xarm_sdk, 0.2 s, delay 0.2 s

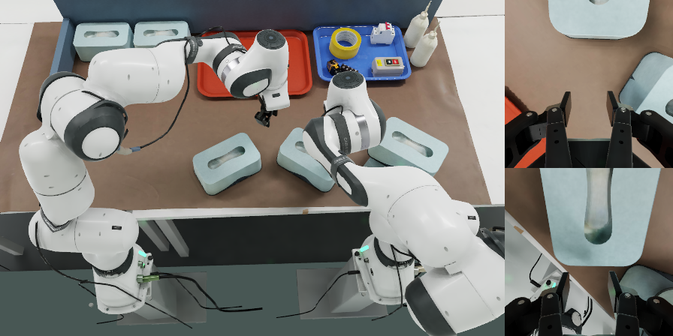R 220 -256 124, -13 -11 -99, 80 -60 -4, 45. L 385 -61 119, 0 -3 -100, -82 57 -1, 45. Camera -292 11 1175, 43 -1 -90, -2 -100 0
right.set_servo_cartesian([220.3, -256.0, 123.9, -177.9, 9.4, 53.4])
right.set_gripper_position(436)
left.set_servo_cartesian([384.9, -60.6, 119.3, -179.3, -1.5, -124.6])
left.set_gripper_position(432)

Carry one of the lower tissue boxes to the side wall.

right.set_servo_cartesian([220.0, -277.1, 122.8, -180.1, 10.3, 54.4])
right.set_gripper_position(438)
left.set_servo_cartesian([382.9, -58.9, 117.9, -180.3, -1.0, -126.0])
left.set_gripper_position(434)
